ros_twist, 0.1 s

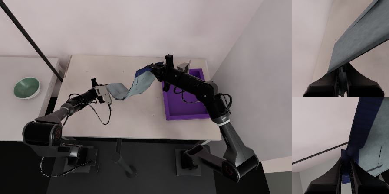R 262 -70 433, 58 77 -26, -37 -3 -93, 12. L 363 186 116, 74 -38 -56, -67 -28 -69, 12. Camera -127 -43 936, 47 -1 -89, 2 -100 2

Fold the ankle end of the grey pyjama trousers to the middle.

right_twist: {linear: {x: -0.068, y: 0.005, z: -0.138}, angular: {x: -0.27, y: -0.02, z: 0.13}}
right_gripper: {position: 0.000}
left_twist: {linear: {x: 0.050, y: 0.088, z: -0.005}, angular: {x: 0.31, y: -0.08, z: -0.07}}
left_gripper: {position: 0.000}
